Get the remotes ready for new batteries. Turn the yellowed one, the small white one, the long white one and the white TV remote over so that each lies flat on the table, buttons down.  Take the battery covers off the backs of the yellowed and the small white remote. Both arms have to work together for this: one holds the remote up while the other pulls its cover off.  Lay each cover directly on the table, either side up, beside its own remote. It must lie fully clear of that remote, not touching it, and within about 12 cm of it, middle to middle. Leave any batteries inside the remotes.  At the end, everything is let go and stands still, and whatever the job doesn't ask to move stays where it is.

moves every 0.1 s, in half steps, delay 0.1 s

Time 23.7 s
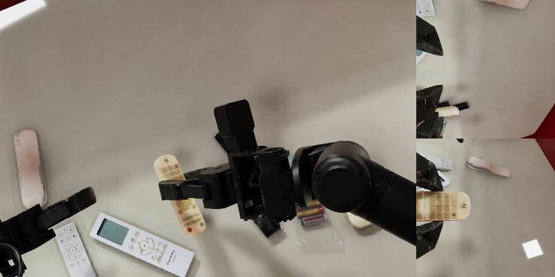C575 R482768304433573516572559536043e599702259 L451762298550569552572433519046e417696189

R508474492485502533490 L538480484511494465500
R508474492485502533490 L535480481511496465500
R510478493484504532490 L530480481509496465500
R506478492483504534490 L526482481508494467500
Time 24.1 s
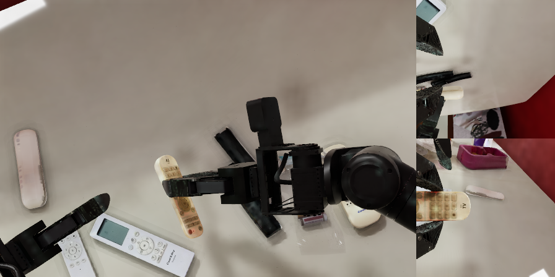C575 R482761302417554509555579527043e605700256 L459757294565549558551415514046e419697183

R506478492484504532490 L524482480511494465500
R506478492484504532490 L523482477512496464500
R505474494483502534490 L521484477509496465500
R505476494484502532490 L523482477508494467500
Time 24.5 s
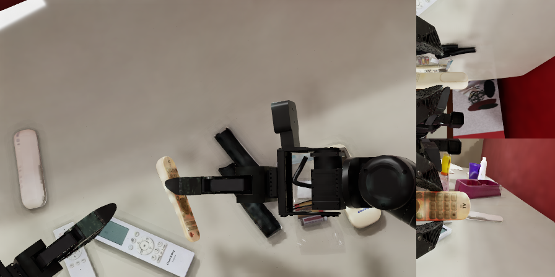C575 R483755300405532505533593516043e607700253 L463752290573525564527404508046e422698179

R502474495484504532490 L527484479509496465500
R501474492483502534490 L530484481509496465500
R501482494487502525490 L531492499505496478500
R499490497492502514490 L530498511502498490500
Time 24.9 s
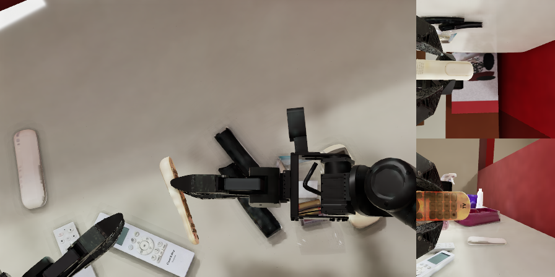C575 R484750299401512505512599505043e606701252 L469748287574506567505400502046e425700178

R497488497494500513490 L525496518502500495500
R499492497496500509490 L519496515502500495500
R498494499497500507490 L516496514
R496492498497500507490 L515496511
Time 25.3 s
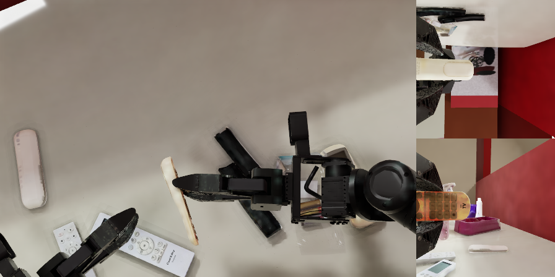C575 R484749298400505505505600502043e605701252 L473748289574502567502400501046e428702180

R496494498498500505490 L512496512503498499500
R496492498497500507490 L515494511503500497500
R498492499497500507490 L516496509502500496500
R498494499 L509498509
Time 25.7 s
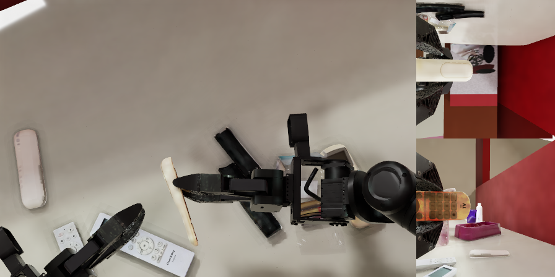C575 R484748298400501505501600500043e604702252 L476747291574501567501400500046e430703180

R498496499 L505498504
R498496499
R498496499
R498496499
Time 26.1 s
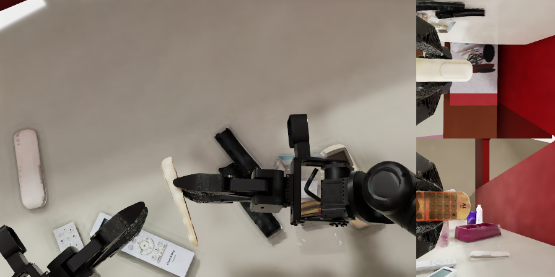C575 R484747298400500505500600500043e604702252 L476748291574500567500400500046e430704182

hold
L507498523501500498489
L512498536503502499489
L512500532502502501491
L508498526
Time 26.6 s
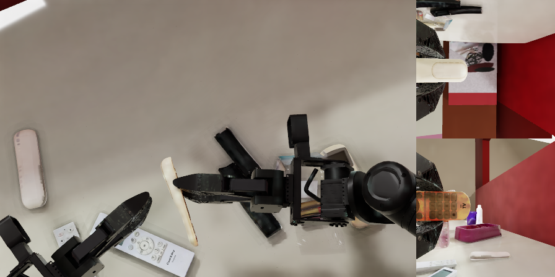C575 R484747298400500505500600500043e604702252 L478747297574499567500400499036e431705185

L510502522
L511500520
L508502517
L505502513
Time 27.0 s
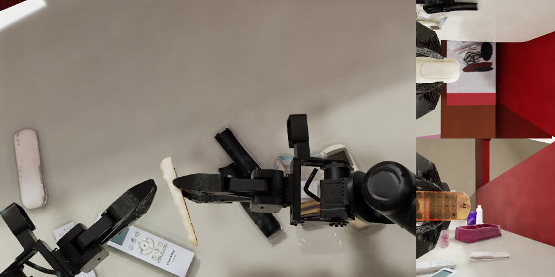C575 R484747298400500505500600500043e604702252 L480747301574499567500400499035e432706189

L509502509
L513502506
L515502505
L511500505
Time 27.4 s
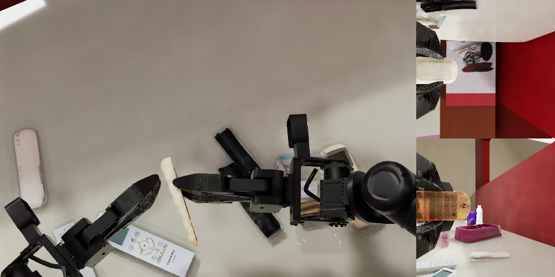C575 R484747298400500505500600500043e604702252 L482747302574500567500400500035e433706190

L505500502
hold
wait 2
L500500500500502500495
L500500500501502498495
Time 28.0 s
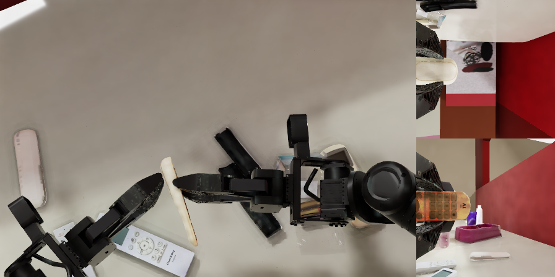C575 R484747298400500505500600500044e604702252 L482747303574500567500400499034e434707190

L500500500500500500490
L501502498500500500490
L501500498500500500490
L503500499500502500490
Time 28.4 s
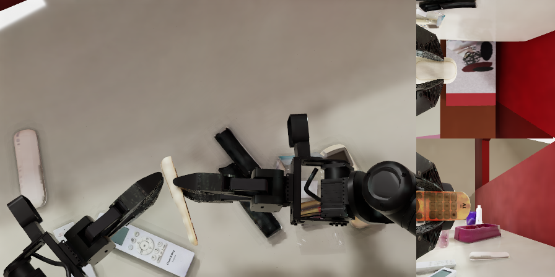C575 R484747298400500505500600500044e604702252 L482747303574499567500400499028e433707191

L503500499500502500495
L503500499500500500495
L503500499500500500495
L503500499500500500505
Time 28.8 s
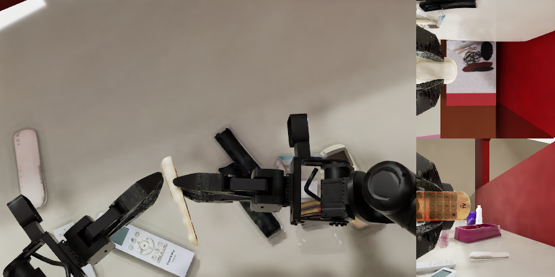C575 R484747298400500505500600500044e604702252 L482747303574499567500400499028e433706191

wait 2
L486500492
L469500486
L445506482498500505500
R504504511 L424512484496498509500
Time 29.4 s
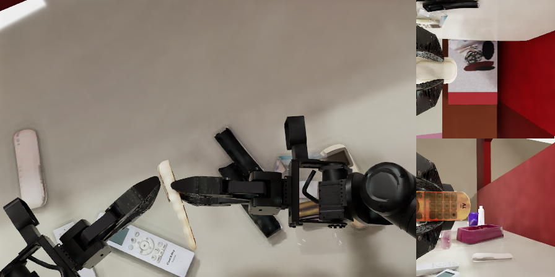C575 R483747297400500504500600499044e604702252 L478747300575500566501400500028e431705190

R503502508 L419510486495498511500
R503502503 L438516501492498523500
L451526516490496533500
L464522521491498535500
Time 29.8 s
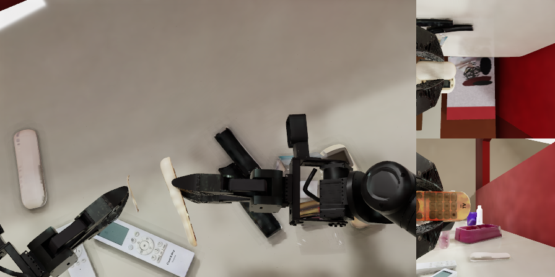C575 R484747298400500505500600500044e604702252 L467753299574517566516402507028e425702189

L466524522488498536500
L465520524488498536500
L465518524491498535500
L467518525491498535500
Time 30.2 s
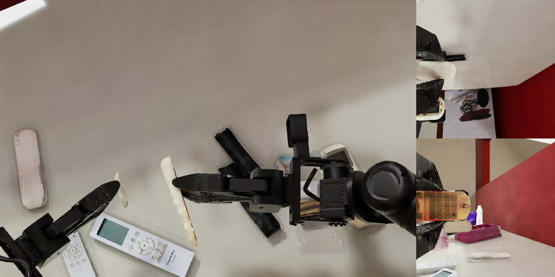C575 R484747298400500505500600500044e604702252 L461760302565543563542411517028e423701189

L466520527490498537500
L468518527491498535500
L473520525489498535500
L476522524488498536500
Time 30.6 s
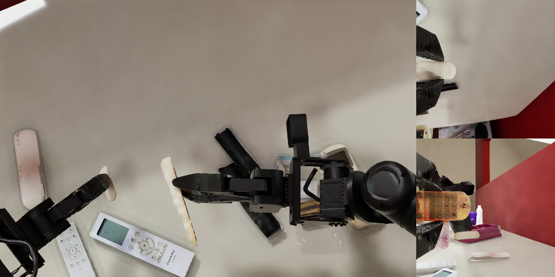C575 R484747298400500505500600500044e604702252 L454767305549565558564428526028e423701193

L475520526489500535500
L475520526489500535500
L473522525489498535500e519510541
L476522524489498535500
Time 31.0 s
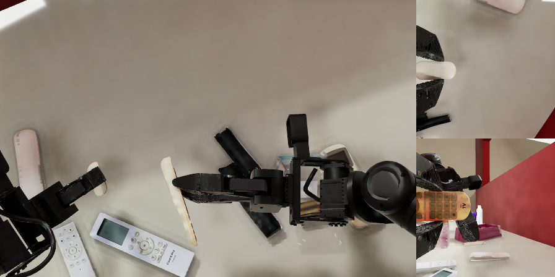C575 R484747298400500505500600500044e604702252 L448773309529581551581451532028e426702200

L478522525487498534500
L476524524487500534500
L476524524489500535500
L474526524486500536500
